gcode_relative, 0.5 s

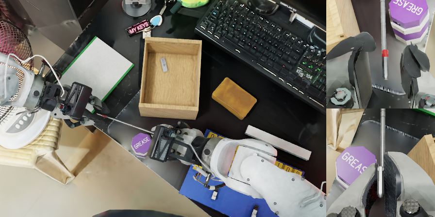R 364 53 166, 23 84 -50, 97 -16 18, 4. L 384 181 168, -5 -87 -49, -97 16 -18, 18. Camera 186 4 1079, 25 4 -97, 17 -98 0

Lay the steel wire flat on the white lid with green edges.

T1 G91 G1 X0.3 Y-0.4 Z0.6 A0.0 B0.0 C0.0 S0.0
T2 G91 G1 X-0.7 Y17.3 Z9.3 A0.0 B-0.3 C0.2 S21.5
